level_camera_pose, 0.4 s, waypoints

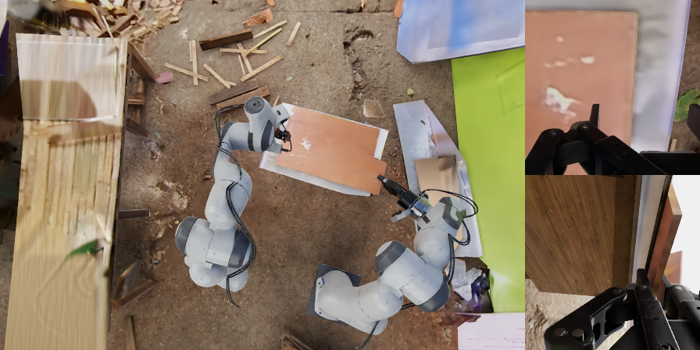R 429 1419 118, -72 19 67, -15 -98 12, 12. L -19 1368 287, 20 97 -13, -93 22 28, 80. Camera 1794, -6 99 9, 100 6 0
R607855280428519567485402512012 L495842322520597487407522528080

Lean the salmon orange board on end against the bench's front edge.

R608855280428517567488401511000
